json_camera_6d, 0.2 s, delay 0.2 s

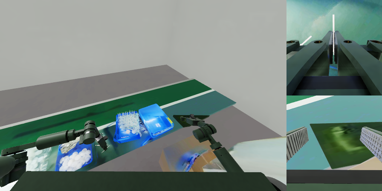R 413 216 901, -1 3 100, 100 4 1, 85. L -315 439 760, 0 78 63, 76 40 -50, 2. Base. Camera 835, 0 -78 -63
{"right": {"position": [0.413, 0.216, 0.901], "rotation": [0.039, -0.999, 0.034, 0.999, 0.039, 0.006], "gripper": 0.085}, "left": {"position": [-0.315, 0.439, 0.760], "rotation": [0.645, -0.482, 0.593, 0.764, 0.404, -0.504], "gripper": 0.002}, "base": [0.000, 0.000, 0.000]}

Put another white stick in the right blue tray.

{"right": {"position": [0.413, 0.215, 0.901], "rotation": [0.039, -0.999, 0.034, 0.999, 0.039, 0.007], "gripper": 0.085}, "left": {"position": [-0.315, 0.436, 0.757], "rotation": [0.646, -0.482, 0.593, 0.764, 0.403, -0.505], "gripper": 0.000}, "base": [0.000, 0.000, 0.000]}
